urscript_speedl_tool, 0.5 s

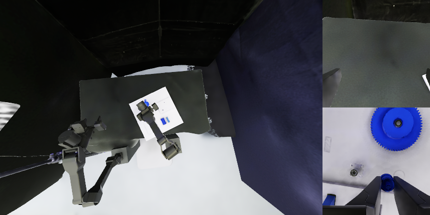R -117 861 49, -14 97 21, 82 0 57, 10. L -440 628 -18, -15 63 76, 98 1 19, 86. Camera 918, 0 100 9, 100 0 0

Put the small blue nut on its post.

speedl(in_tool([0.003, -0.063, 0.028, 0.03, 0.01, -0.13]), a=5) # right
rq_move(255) # right
speedl(in_tool([0.000, 0.000, 0.000, 0.00, 0.00, 0.00]), a=5) # left
rq_move(0) # left
